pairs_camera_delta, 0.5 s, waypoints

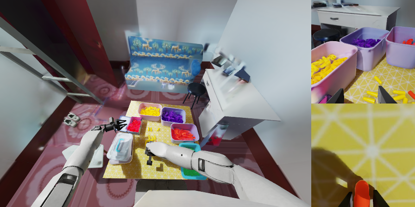R -36 457 903, 0 63 78, -99 -11 9, 21. L -255 162 831, 93 -23 30, 37 73 -57, 34. Base. Camera 1003, 0 -63 -78

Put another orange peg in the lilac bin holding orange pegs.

R: position x=+1 y=+0 z=+0 grip=-13 | L: position x=+0 y=+0 z=+0 rotation rx=+0.0 ry=-0.1 rz=+0.0 grip=+1 | base forward=+0 left=+0 turn_left=+0.0
